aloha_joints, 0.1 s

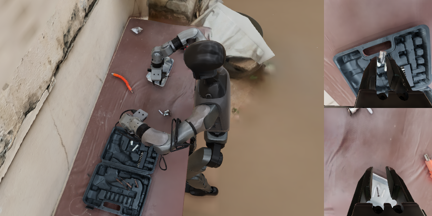R joints -68 -74 68 -2 20 14 64, 256 -180 67, -5 29 -96, 99 13 -1, 24. L joints -84 62 -81 9 -15 9 -72, 288 135 69, -10 -22 -97, -91 41 0, 16. Camera 73 674 1119, 10 -55 -83, -98 -19 1
[-1.475, 1.085, -1.408, 0.161, -0.257, 0.154, -1.251, 0.19, -1.191, -1.297, 1.188, -0.038, 0.344, 0.240, 1.123, 0.29]

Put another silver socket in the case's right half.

[-1.453, 1.137, -1.396, 0.297, -0.272, 0.104, -1.256, 0.00, -1.203, -1.248, 1.198, -0.084, 0.318, 0.234, 1.121, 0.30]
